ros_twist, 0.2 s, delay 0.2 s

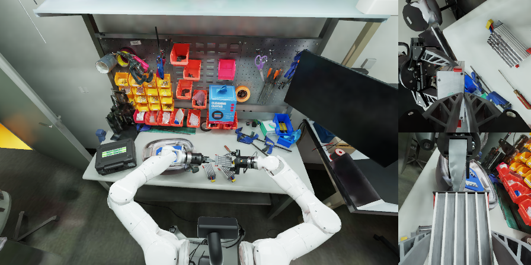R 499 -79 179, 30 85 -43, 87 -6 48, 57. L 497 -10 190, 16 -91 -37, 45 40 -79, 2. Camera -93 56 1112, 66 3 -75, 3 -100 0

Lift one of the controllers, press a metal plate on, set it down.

right_twist: {linear: {x: 0.001, y: -0.001, z: 0.003}, angular: {x: 0.00, y: 0.00, z: 0.00}}
right_gripper: {position: 0.015}
left_twist: {linear: {x: 0.000, y: 0.001, z: 0.000}, angular: {x: 0.00, y: 0.00, z: 0.00}}
left_gripper: {position: 0.012}
